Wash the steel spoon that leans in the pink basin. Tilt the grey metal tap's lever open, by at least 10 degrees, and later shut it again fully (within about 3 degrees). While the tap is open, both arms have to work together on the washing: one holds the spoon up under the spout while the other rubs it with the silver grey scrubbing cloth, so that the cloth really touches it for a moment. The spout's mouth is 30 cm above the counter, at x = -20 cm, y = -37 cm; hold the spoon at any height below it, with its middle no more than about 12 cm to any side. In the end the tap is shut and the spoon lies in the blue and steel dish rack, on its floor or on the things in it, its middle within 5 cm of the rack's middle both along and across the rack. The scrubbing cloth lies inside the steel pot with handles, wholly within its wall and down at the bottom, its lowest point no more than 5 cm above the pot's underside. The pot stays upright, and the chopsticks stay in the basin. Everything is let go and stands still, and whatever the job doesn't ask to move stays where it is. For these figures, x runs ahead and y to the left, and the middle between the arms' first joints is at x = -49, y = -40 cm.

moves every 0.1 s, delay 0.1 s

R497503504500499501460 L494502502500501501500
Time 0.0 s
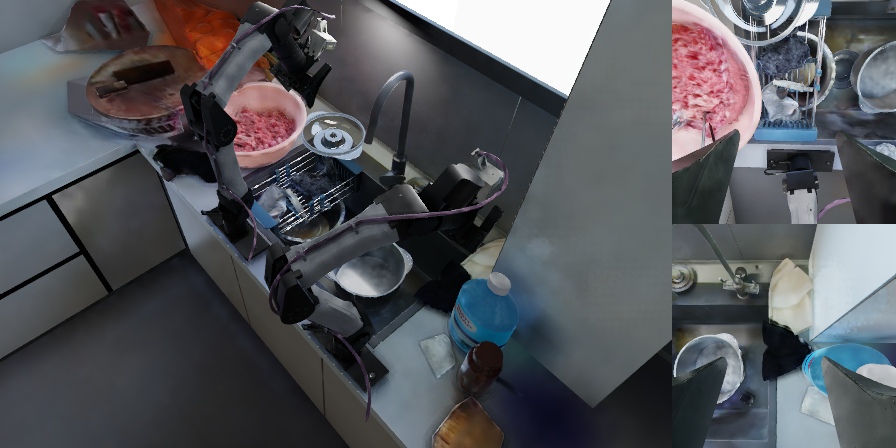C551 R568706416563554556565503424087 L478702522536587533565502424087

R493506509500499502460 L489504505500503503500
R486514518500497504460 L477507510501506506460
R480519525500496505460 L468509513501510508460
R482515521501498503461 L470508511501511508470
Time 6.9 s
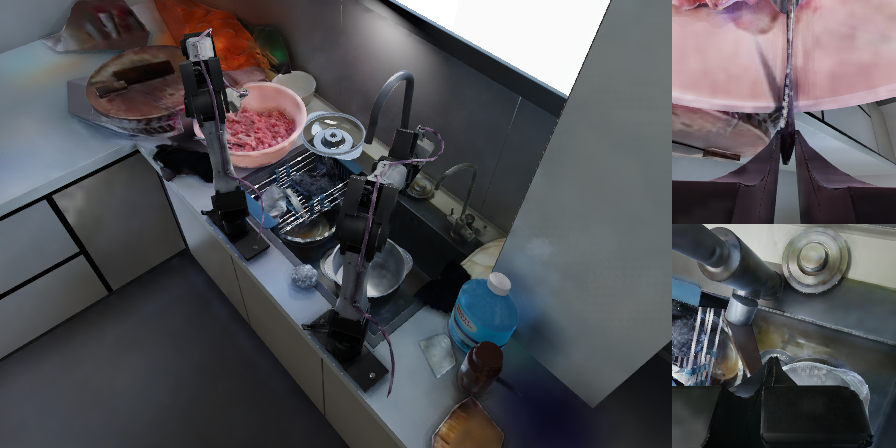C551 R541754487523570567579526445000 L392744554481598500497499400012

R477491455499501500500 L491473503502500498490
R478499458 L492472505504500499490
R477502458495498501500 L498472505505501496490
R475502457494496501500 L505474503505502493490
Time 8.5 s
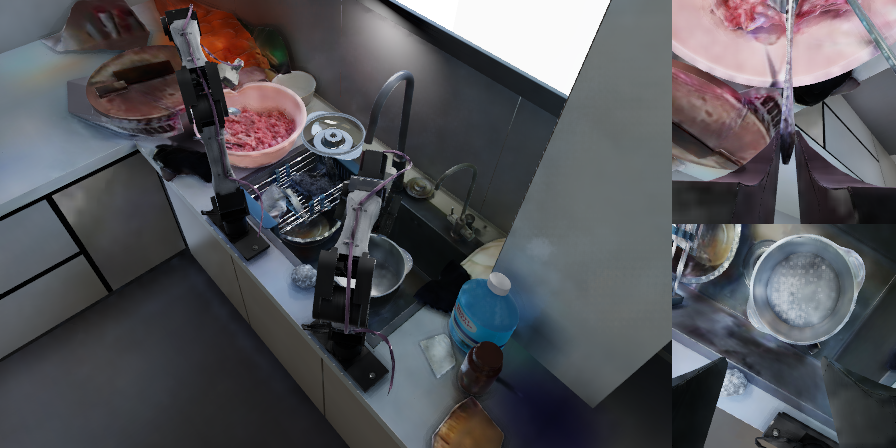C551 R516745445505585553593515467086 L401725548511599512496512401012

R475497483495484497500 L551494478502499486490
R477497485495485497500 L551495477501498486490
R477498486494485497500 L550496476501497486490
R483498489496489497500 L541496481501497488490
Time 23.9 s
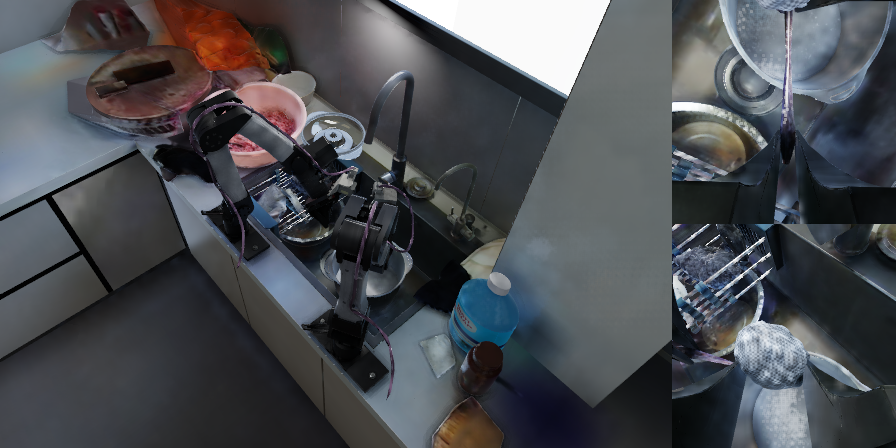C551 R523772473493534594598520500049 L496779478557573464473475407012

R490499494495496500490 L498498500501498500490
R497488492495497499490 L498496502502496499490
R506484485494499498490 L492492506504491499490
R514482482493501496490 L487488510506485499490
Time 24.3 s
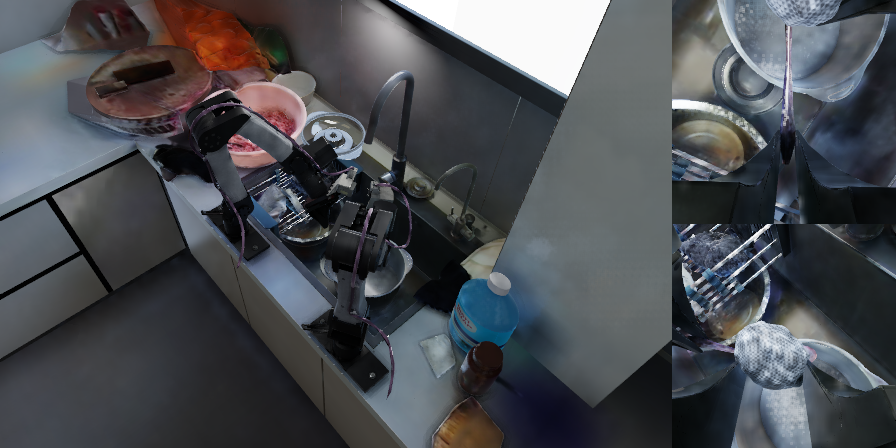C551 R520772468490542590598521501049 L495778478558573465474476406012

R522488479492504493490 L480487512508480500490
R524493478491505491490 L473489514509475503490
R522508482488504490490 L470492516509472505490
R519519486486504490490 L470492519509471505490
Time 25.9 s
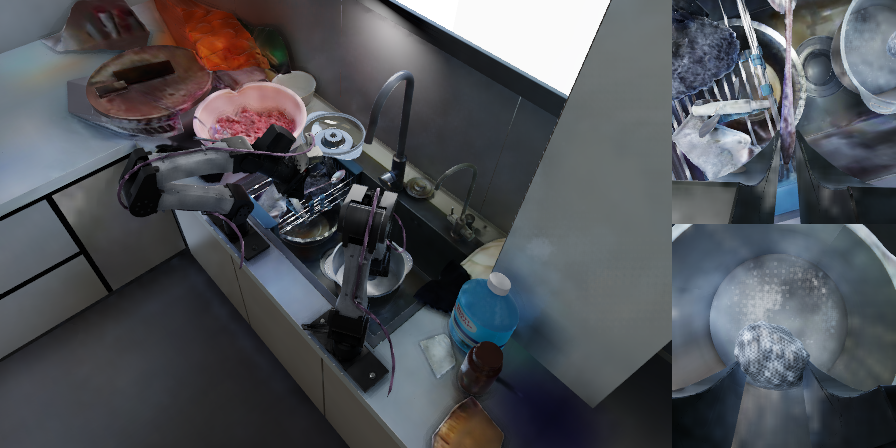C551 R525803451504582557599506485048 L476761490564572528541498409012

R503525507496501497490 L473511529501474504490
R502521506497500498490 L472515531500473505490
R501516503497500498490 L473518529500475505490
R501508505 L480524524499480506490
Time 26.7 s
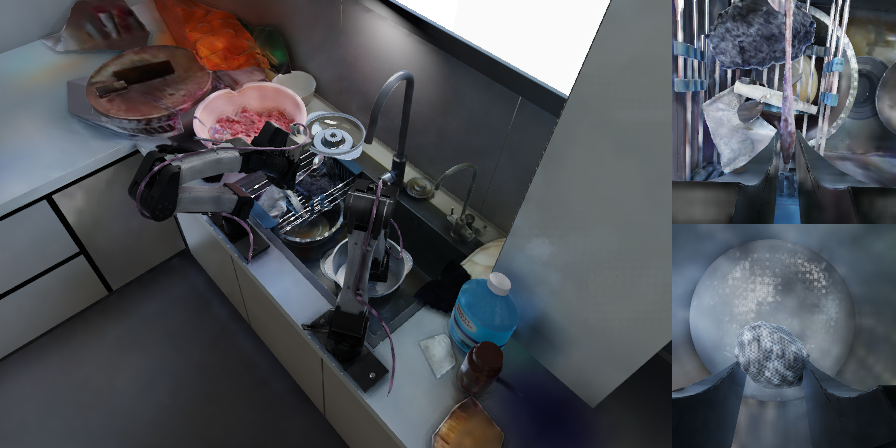C551 R525811451506584554599503484048 L469768504548574547571499429012

R500505505 L491521504499495506490
R500503503 L490519503499495505490
R500502502 L490518503499495505490
L490515503499495505490
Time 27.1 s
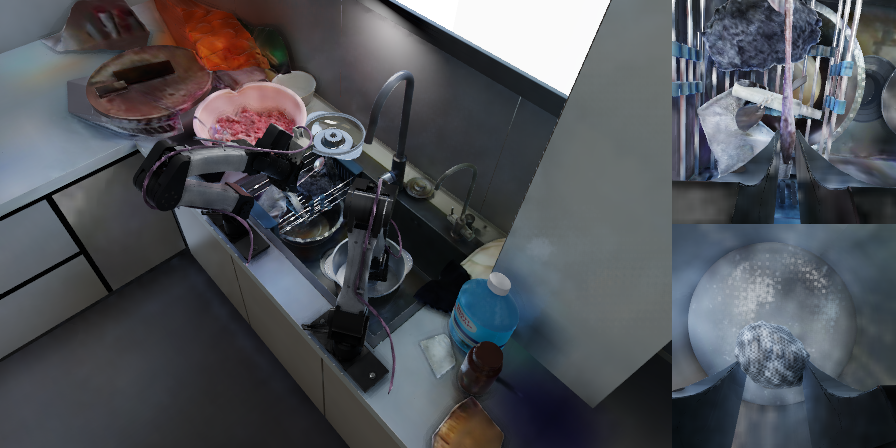C551 R525812452506584553599502484048 L469772505546575546572499430012

L491515502499496505490
L491516502499496505490
L490514502499496505490
L489512500500496505490
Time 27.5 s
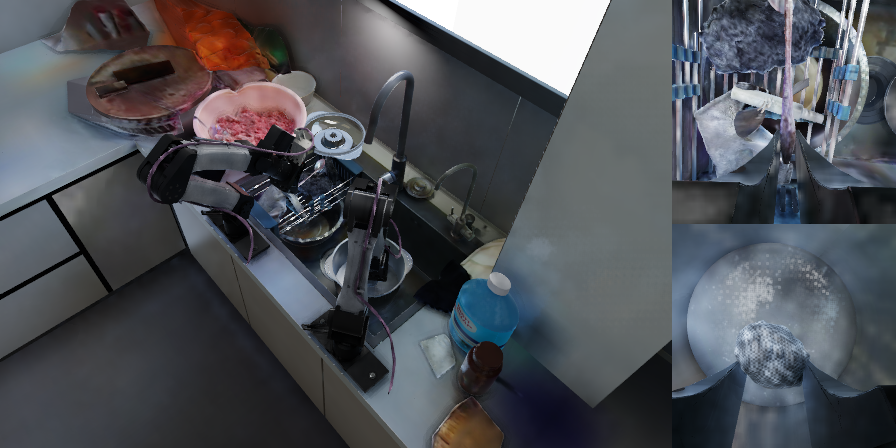C551 R525812452507585553599502484048 L470775506545577545572499430012

L490509500500496504490
L491507501501496503490
L491506502501496503490
L491506501501496503490
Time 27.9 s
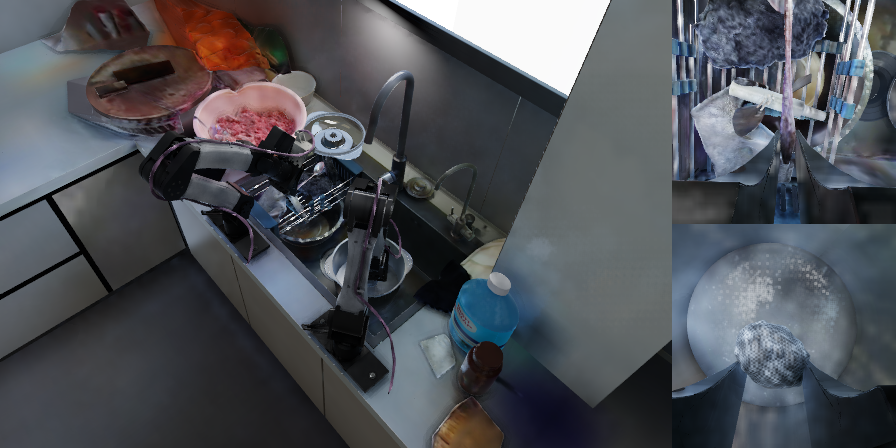C551 R525812452507585553599502484048 L469776506544578544572499431012

L492505501501497503490
L495503502501497502490
L497501502
hold
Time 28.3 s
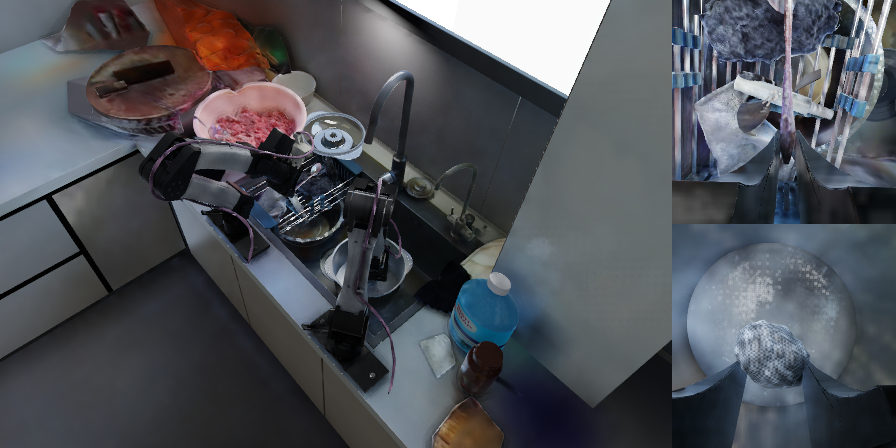C551 R525812452507585553599502484048 L467777506541579546574501433012

hold
hold
hold
R500493501501500501490 L499494498
R500487501 L498488496501501499490
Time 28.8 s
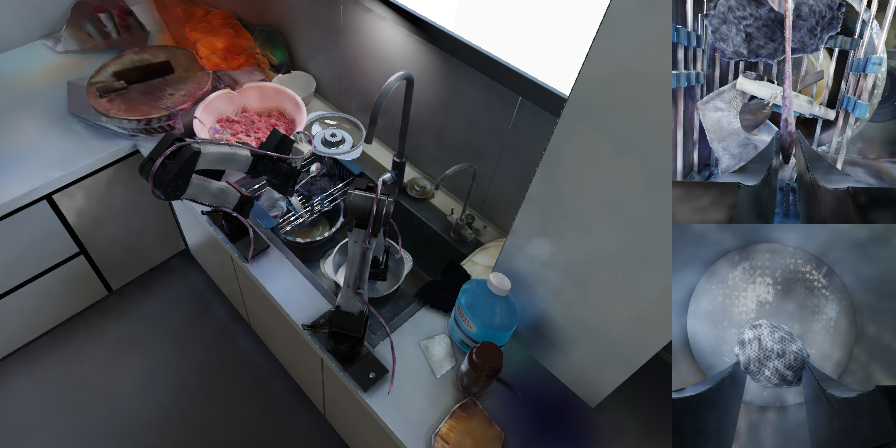C551 R525812452507585553599502484047 L467777506540579547574502433012

R501470503505500501490 L498475493503503497490
R503451509510500501490 L501464492505505495490
R503444509513499501490 L507461493506509494490
R502448502512499502460 L514461495506512493490
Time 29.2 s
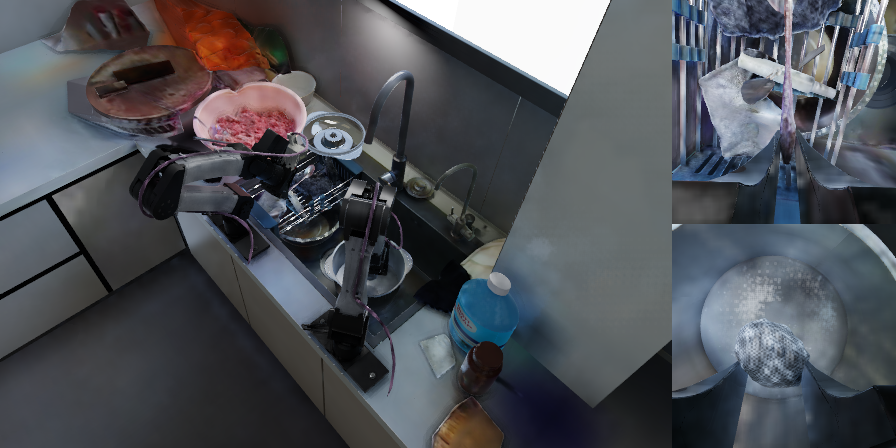C551 R526803454506582557599503485046 L463773502540579546574502433012

R502457496510499503460 L515465493505515494490
R503458495510499503460 L517473488503519496490
R504457496512498502490 L520477487503522496490
R504461495512497502490 L520480487503522497490
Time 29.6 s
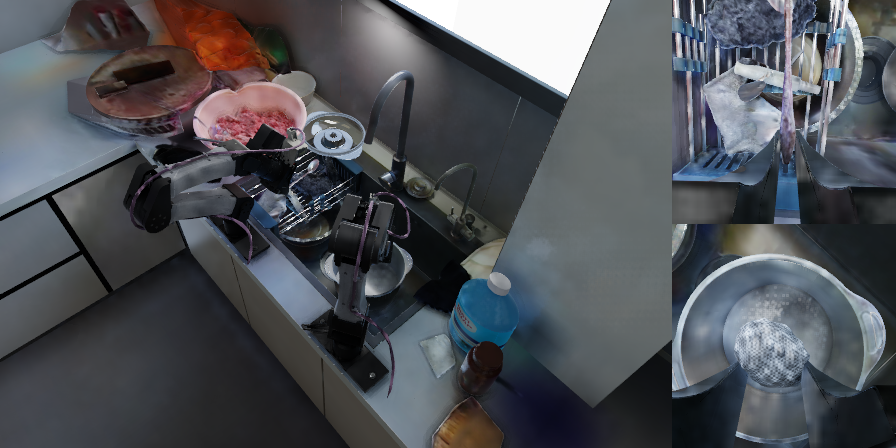C551 R527787456506574567599506485046 L465767499548576544567501426012

R503462496512497502490 L520480484503524497490
R501462496512496502490 L521480483502525496490
R499468496511496502490 L520480486502522496490
R497470502512496502490 L521482484501524496490
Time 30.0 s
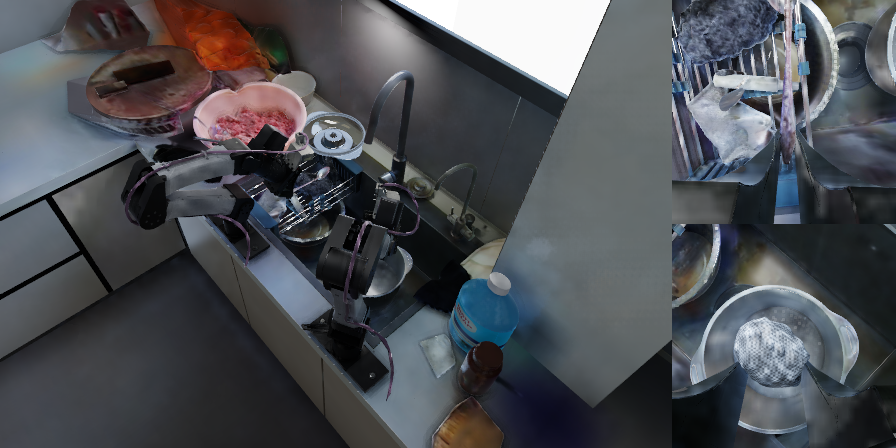C551 R529774458505564577599510486046 L469766495556576534551501414012

R494473506512496503490 L523484481499528497490
R491476514513496504490 L525488479497530497490
R490477521514496505490 L527491480495531497490
R487482521512496506490 L529493481493532495490
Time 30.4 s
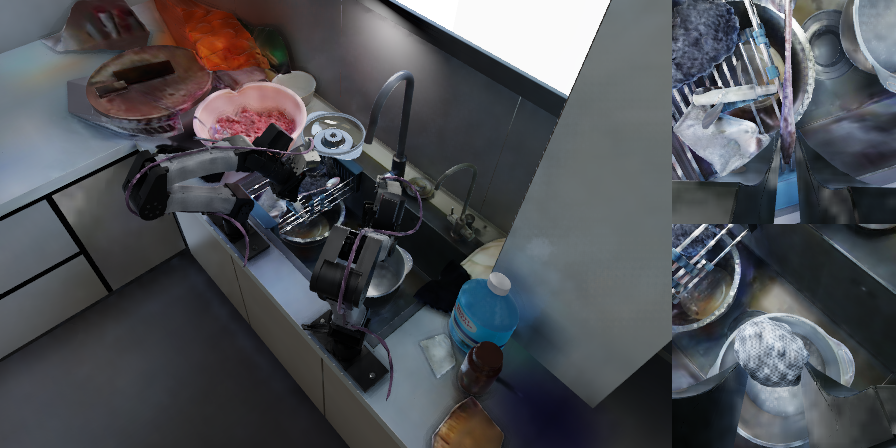C551 R529765463502552586599512491046 L473766490560578518531498405012

R486488521510496507490 L531494482491532494490
R486493518508496506490 L531494482491532494490
R489497513506497505490 L532494483490531493490
R492502507503498504490 L533495484491530492490
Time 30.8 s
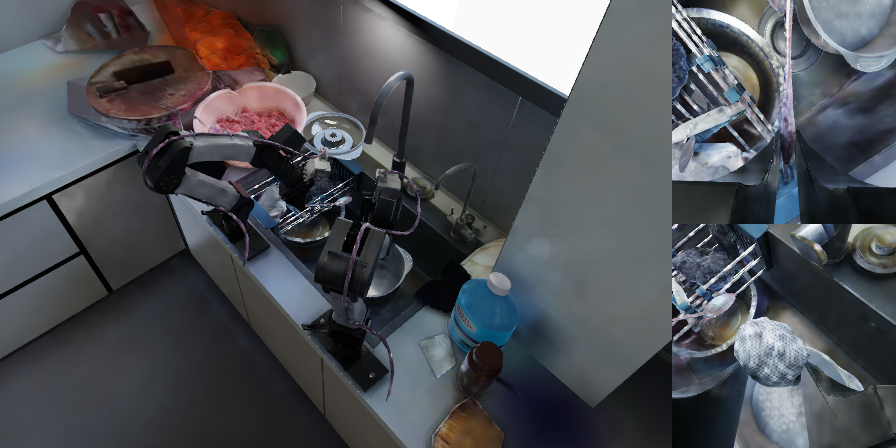C551 R526762470498541591599516495045 L479770485559580492506486401012

R494507502501498503490 L533497484491528491490
R495510499 L534499484494524491490
R495511497 L532501486495518491490
R495512495 L529500488496513492490
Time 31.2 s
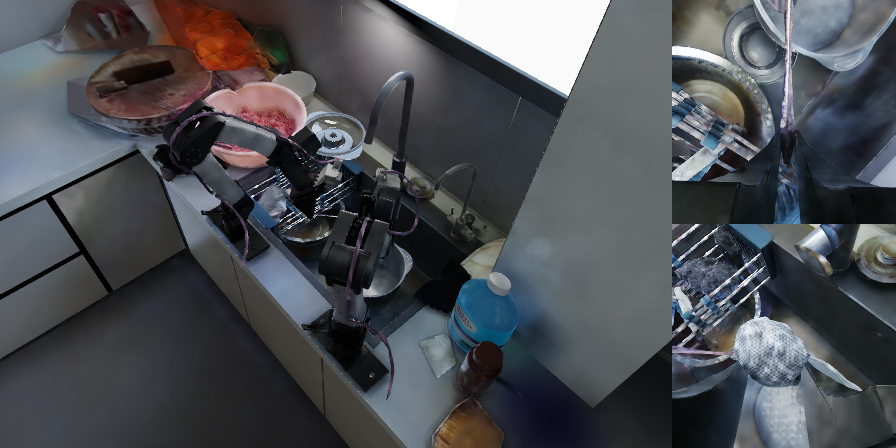C551 R526762473497538593598518496045 L485774482556578471484476404012

R495512493 L522497491497509494490
R495512492498498502490 L520496493498507494490
R495511493 L520495494498506494490
R495510493 L518497494498505495490
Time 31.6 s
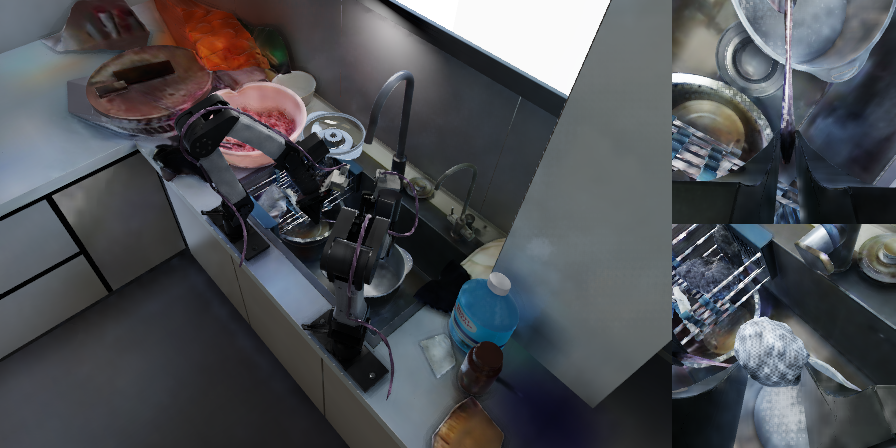C551 R525764473496537593598518497045 L490777480556576467477476406012

R495510492 L516497493497504496490
R496510492 L516498493497503497490
R496510492 L513498493497503498490
R496510492 L512498493497502498490
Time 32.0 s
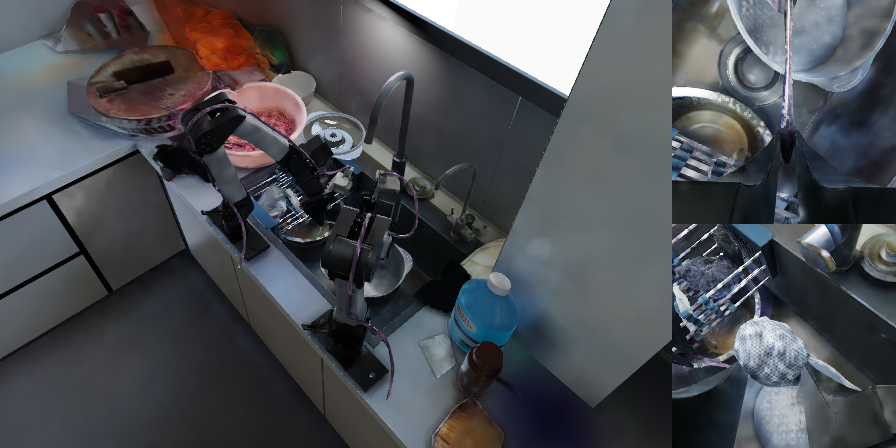C551 R525764473496537593598518497045 L492779479557575466475477406012

R496509492 L513497494497502497490
R496508493 L511497495497502498490
R496508493 L507497494497502499490
R496507493 L507495495498503498490
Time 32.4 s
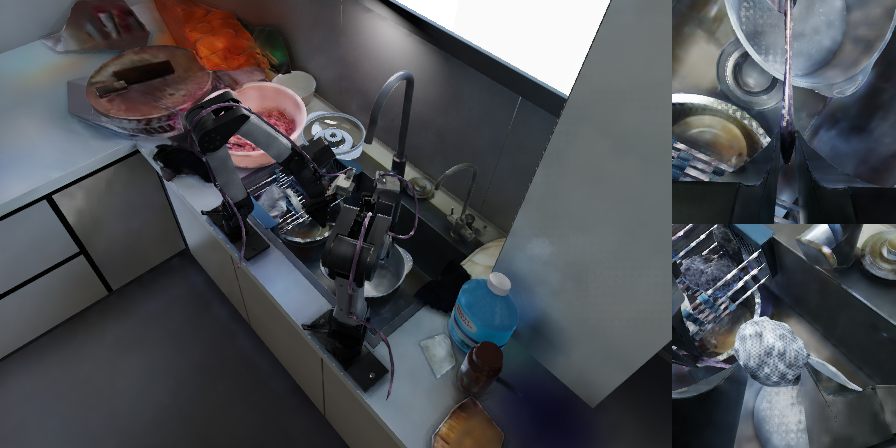C551 R525765473496538593598519497045 L494780479557575466475476406012

R497506494 L508495496498503498490
R498503496 L508495496498503498490
R500501498 L508494496498503498490
L508493497499502497490
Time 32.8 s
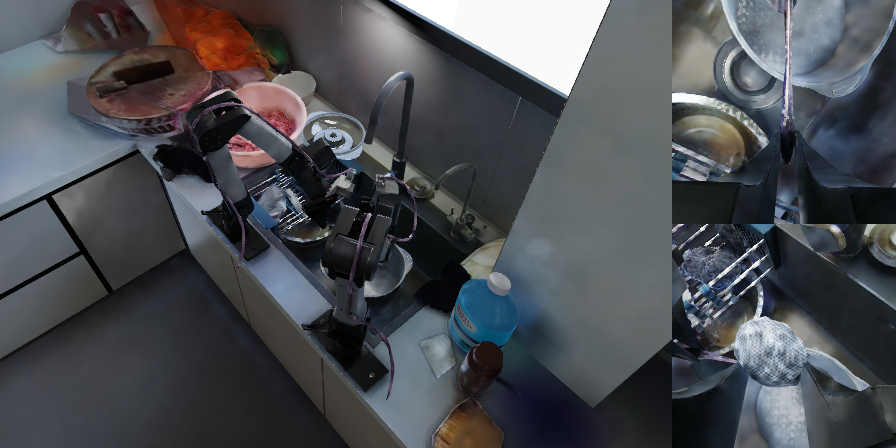C551 R524767471494539592598520498045 L494780478556575465475475406012

L507494498499502497490
L504496499
L503497500
L502498500
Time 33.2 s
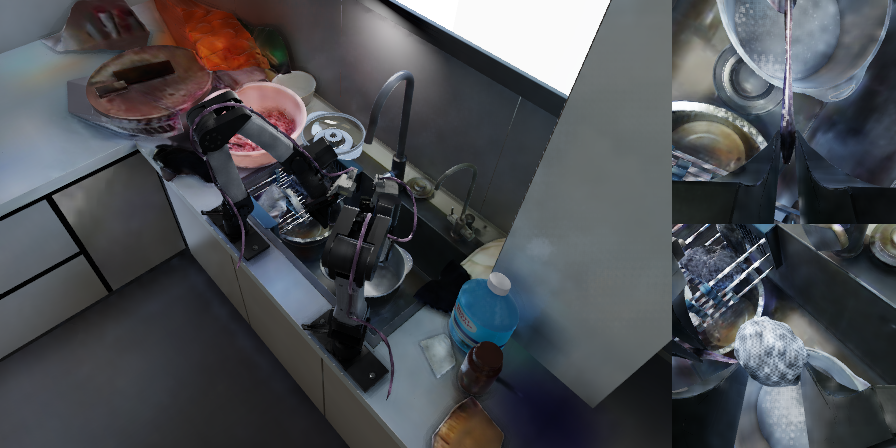C551 R524767471494539592598520498045 L496779478557573464473475407012

hold
hold
hold
hold
R500501500500500500504
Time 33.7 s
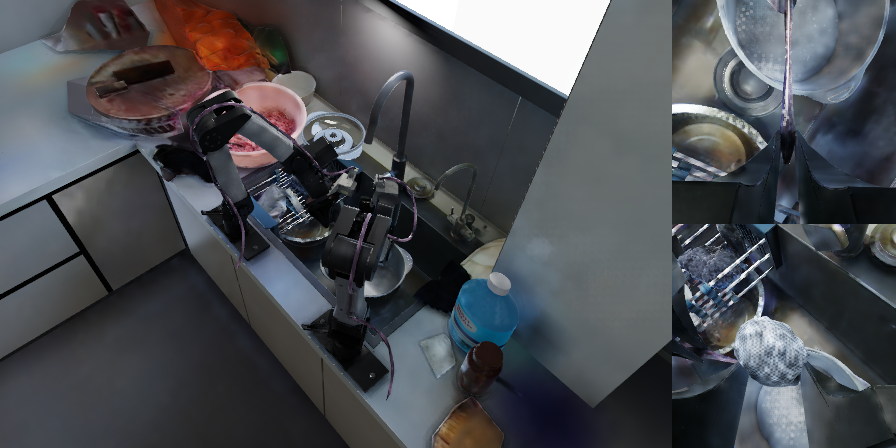C551 R524767471494539592598520498045 L496778478558573463472475407012

R500504500
R502510500500501500500
R503518498499502500490
R506525496497503501490
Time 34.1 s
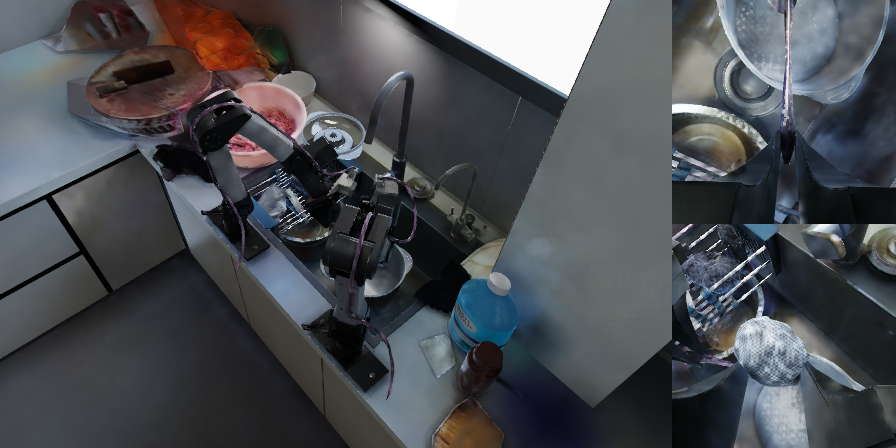C551 R524767472494536593598519499045 L496778478558573463472475407012

R509526495497503501504
R508521496497503501500
R503518496497502501500
R492516497497498500500
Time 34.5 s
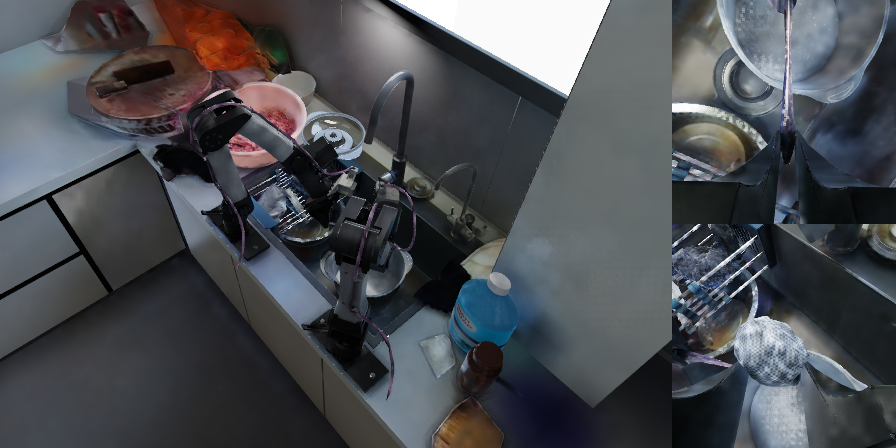C551 R525772472495536593598519498045 L496779477557573463473475407012

R482516499496495500500
R480517499496495501500
R478516499496494500500
R493517495496499501500
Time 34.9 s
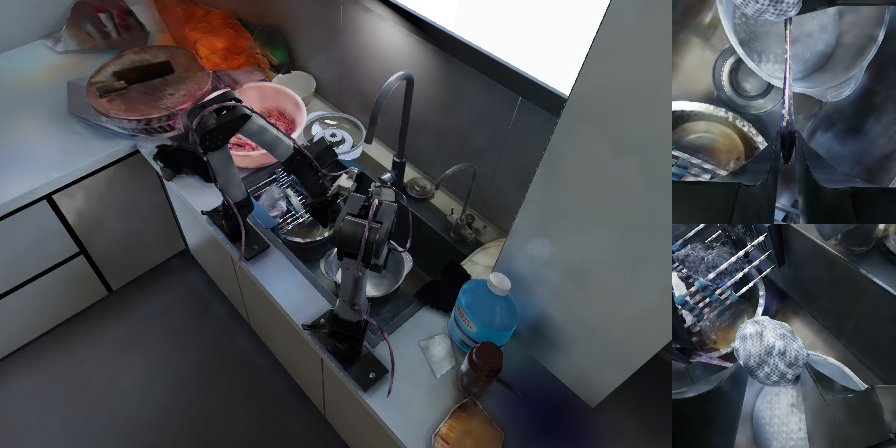C551 R522773473492535593598519501045 L495779478557574463473475407012

R504516493495502501500
R514517491495505501500
R519517491495506501500
R518516491495506501500
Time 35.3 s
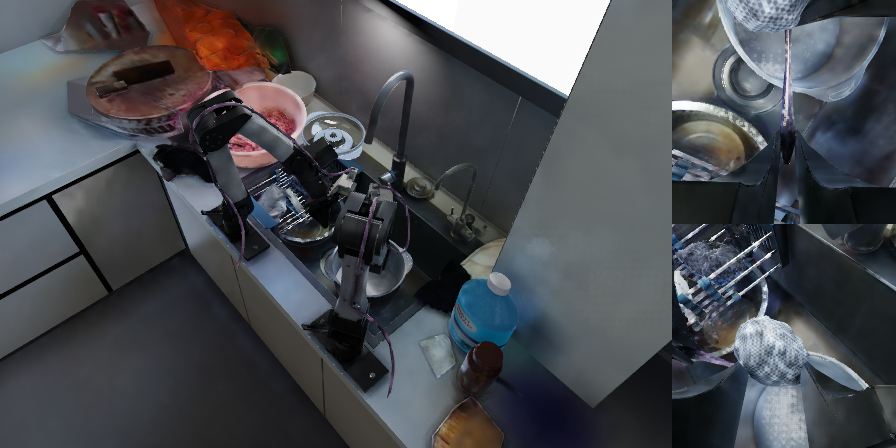C551 R522774473491534594598519502045 L495779478557574463473475407012

R509515492495504500500
R502514494495502500500
R497514495495501500500
R493514496495500500500
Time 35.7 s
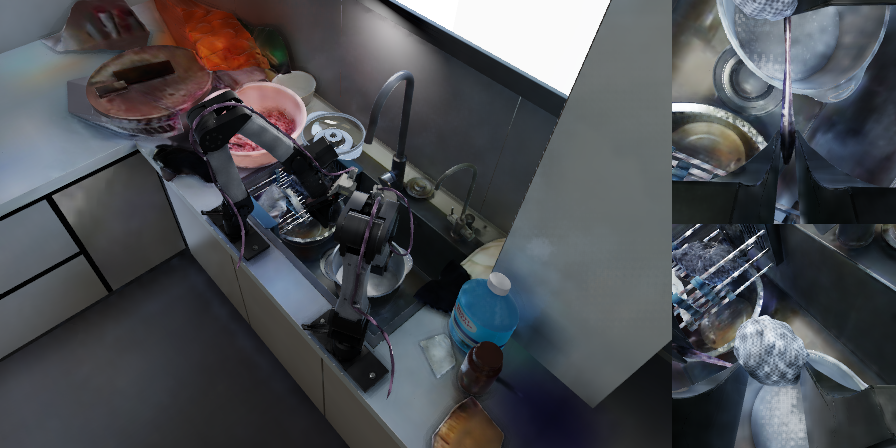C551 R523775473492535594598520501044 L496779477557573463473475407012

R492513496495499499500
R490513496495498500500
R489513497496498500500
R487512497496497500500
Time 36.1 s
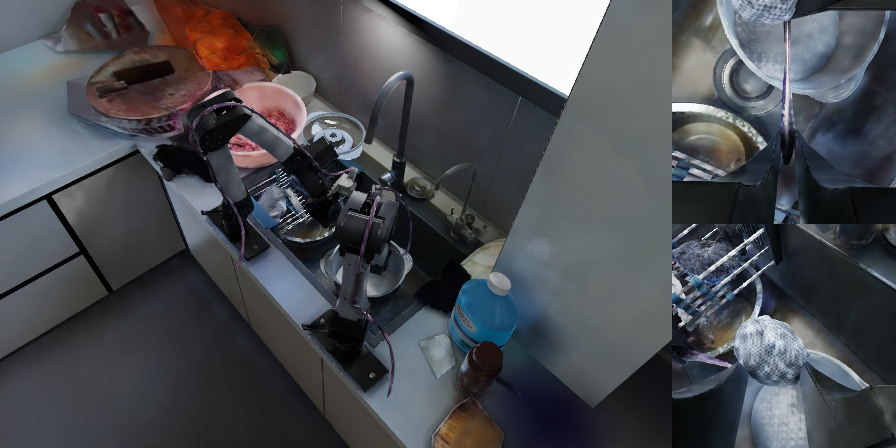C551 R523775473493535593598519500044 L496779477557573463473475407012

R485513497496496500500
R486512496496496501500
R489512495495497501500
R491512495495497501500
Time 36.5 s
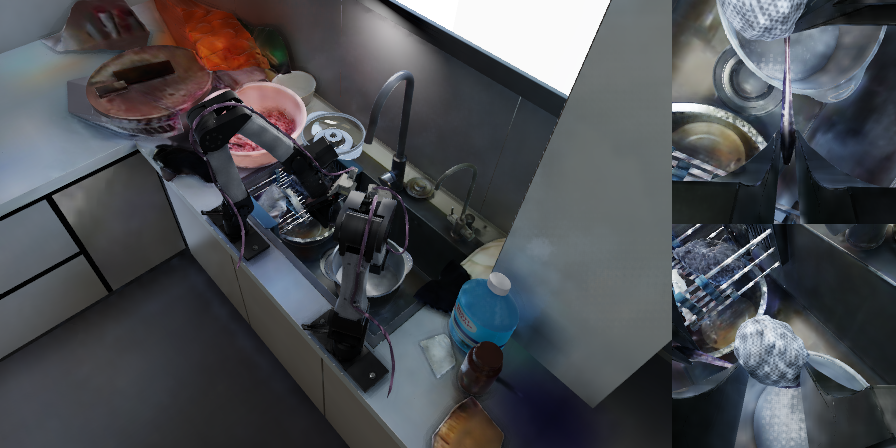C551 R521775474492535593598519502044 L496779477557573463473475407012

R492512495495497501500
R492512495495497501500
R492512495496497501500
R493510496497498501500
R494508496497498501500
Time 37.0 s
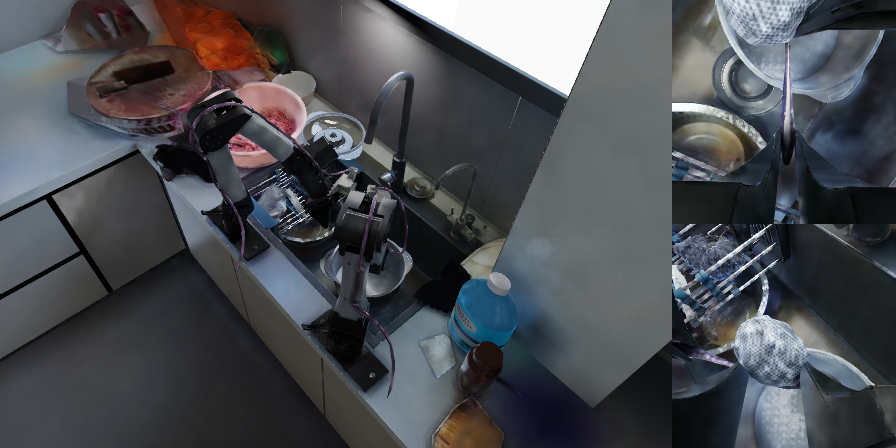C551 R520777473491536593598519502044 L496779477557573463473475407012

R496505497
R497503498
R498502498
R498501499
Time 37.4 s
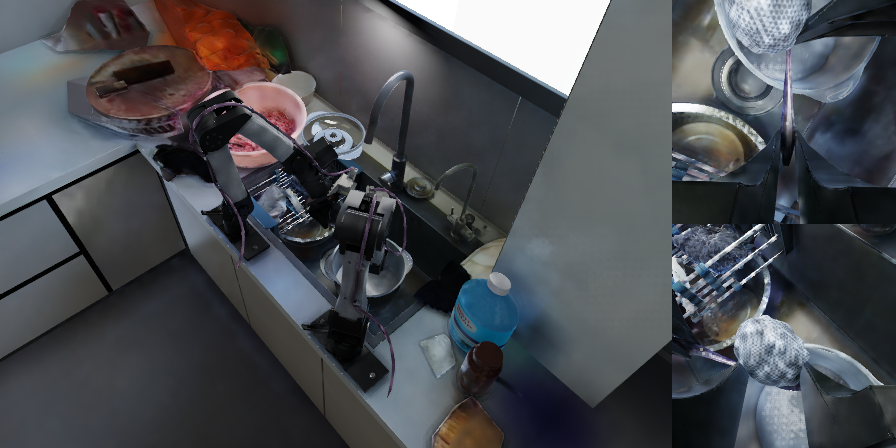C551 R519778473490538592598519503044 L496779477557573463472474407012

hold
hold
hold
R501495498
R503490498
